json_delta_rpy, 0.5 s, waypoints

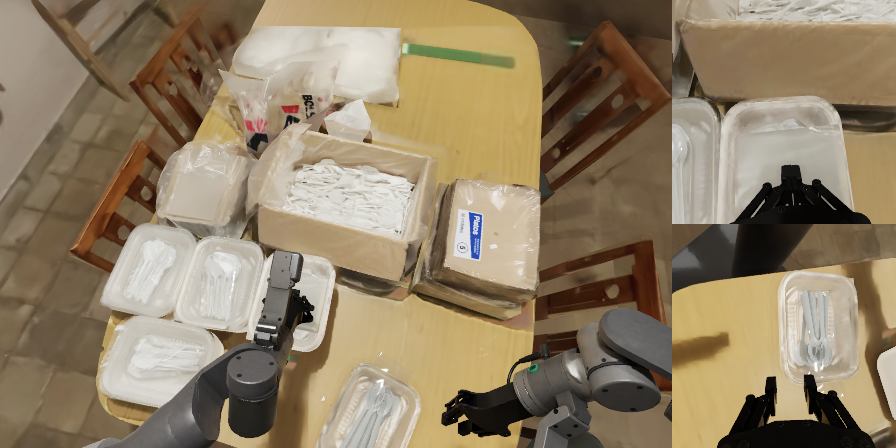R 141 -246 159, -11 56 -82, 69 64 34, 26. L 426 -68 134, 58 -32 -75, -49 -87 -1, 0. Camera 251 -87 803, 39 -14 -91, -33 -94 0

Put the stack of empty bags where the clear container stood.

{"right": {"position": {"x": -0.1, "y": 0.0, "z": 0.0}}, "left": {"position": {"x": -82.5, "y": -107.8, "z": -15.1}, "rotation": {"roll": 0.0, "pitch": 0.2, "yaw": -3.2}}}
